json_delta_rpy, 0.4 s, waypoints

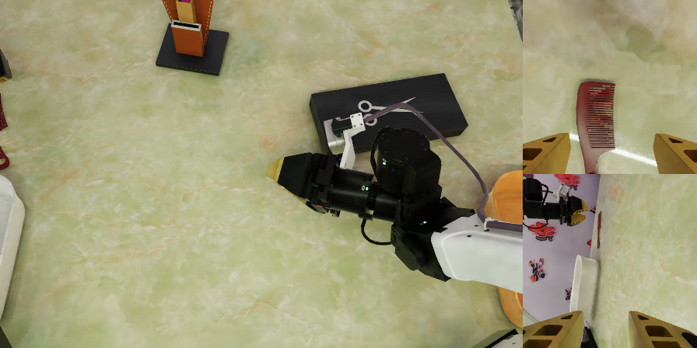R 274 -47 116, 36 89 -30, 14 -37 -92, 29. L 464 433 68, 18 4 -98, 36 -93 3, 54. Camera 2 3 707, 42 -4 -91, -2 -100 4

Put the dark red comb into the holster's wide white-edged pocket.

{"right": {"position": {"x": -0.2, "y": -0.1, "z": -0.2}, "grip": 0.32}, "left": {"position": {"x": -35.3, "y": -1.0, "z": -12.5}, "rotation": {"roll": -2.8, "pitch": 11.0, "yaw": 0.3}}}
